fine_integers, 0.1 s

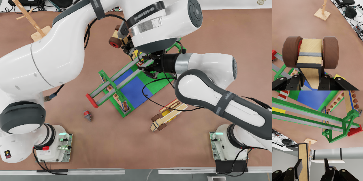R 278 -11 410, 35 76 -55, -93 37 -8, 50. L 336 61 467, 35 51 -78, 91 -38 16, 32. Camera -87 15 1036, 35 1 -94, -1 -100 -1
27796,-1060,41044,-12883,18069,5882,5023,33580,6069,46699,-22672,-15966,-9049,3211

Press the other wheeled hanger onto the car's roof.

30210,-1643,40668,-12616,18381,5177,5076,32474,4926,45538,-22661,-15903,-8458,46
